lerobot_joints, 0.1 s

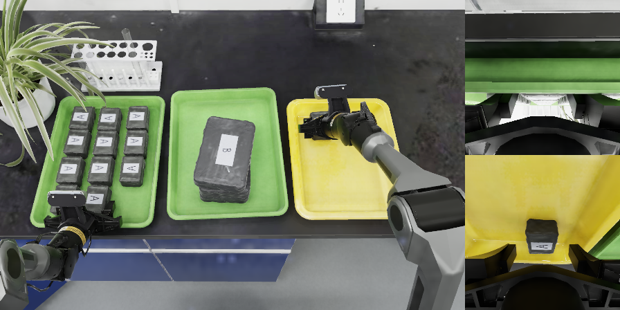R joints 11 122 -82 -6 23 9, 516 -212 62, 56 6 -83, -11 99 0, 81. L joints 17 98 -13 20 -38 -5, 302 339 32, 76 0 -65, 0 100 0, 62. Camera -25 6 896, 48 1 -88, 2 -100 -1
{"right_j1.pos": 11.1, "right_j2.pos": 122.3, "right_j3.pos": -82.5, "right_j4.pos": -5.8, "right_j5.pos": 22.5, "right_j6.pos": 9.0, "right_grip.pos": 94, "left_j1.pos": 16.6, "left_j2.pos": 97.9, "left_j3.pos": -13.1, "left_j4.pos": 20.1, "left_j5.pos": -38.4, "left_j6.pos": -5.1, "left_grip.pos": 73}

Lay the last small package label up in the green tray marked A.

{"right_j1.pos": 11.3, "right_j2.pos": 125.8, "right_j3.pos": -80.5, "right_j4.pos": -6.3, "right_j5.pos": 16.9, "right_j6.pos": 10.0, "right_grip.pos": 95, "left_j1.pos": 16.6, "left_j2.pos": 97.6, "left_j3.pos": -13.1, "left_j4.pos": 20.1, "left_j5.pos": -37.9, "left_j6.pos": -5.3, "left_grip.pos": 72}
